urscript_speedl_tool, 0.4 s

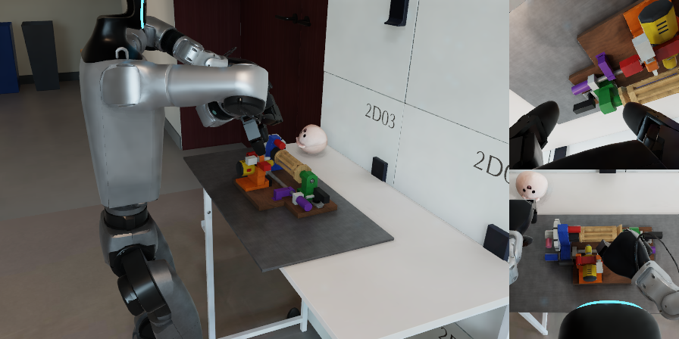R 20 358 955, 37 93 -2, 11 -2 99, 59, tips -18 48 129, -20 118 126, -50 44 59. L -7 332 1183, 18 98 -4, 96 -17 20, 31, tips 10 63 124, 11 102 130, 46 41 54. Camera 514, 0 40 92, 100 -1 0

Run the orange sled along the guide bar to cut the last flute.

speedl(in_tool([-0.090, -0.058, -0.016, 0.29, 0.32, 0.56]), a=5) # right
rq_move(78) # right
set_thumb([0.000, 0.000, 0.000]) # right
set_index([0.000, 0.000, 0.000]) # right
set_middle([0.000, 0.000, 0.000]) # right
speedl(in_tool([0.000, 0.000, 0.000, 0.00, 0.00, 0.00]), a=5) # left
rq_move(157) # left
set_thumb([0.000, 0.000, 0.000]) # left
set_index([0.000, 0.000, 0.000]) # left
set_middle([0.000, 0.000, 0.000]) # left
